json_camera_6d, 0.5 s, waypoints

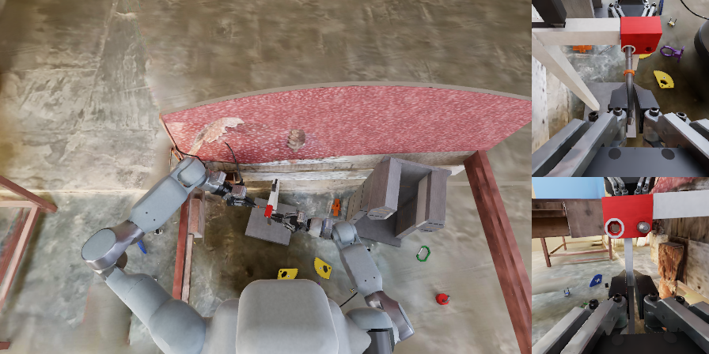R 19 158 1255, -97 -22 10, 24 -89 39, 8. L -48 111 1221, 70 44 56, -24 89 -39, 8. Camera 1549, 0 -40 -91
{"right": {"position": [0.019, 0.158, 1.255], "rotation": [-0.004, -0.399, -0.917, 0.239, -0.891, 0.387], "gripper": 0.008}, "left": {"position": [-0.048, 0.111, 1.221], "rotation": [0.670, -0.141, -0.729, -0.240, 0.888, -0.393], "gripper": 0.008}}

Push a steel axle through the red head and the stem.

{"right": {"position": [0.019, 0.158, 1.255], "rotation": [0.002, -0.400, -0.916, 0.238, -0.890, 0.389], "gripper": 0.000}, "left": {"position": [-0.030, 0.115, 1.218], "rotation": [0.667, -0.144, -0.731, -0.237, 0.889, -0.392], "gripper": 0.000}}
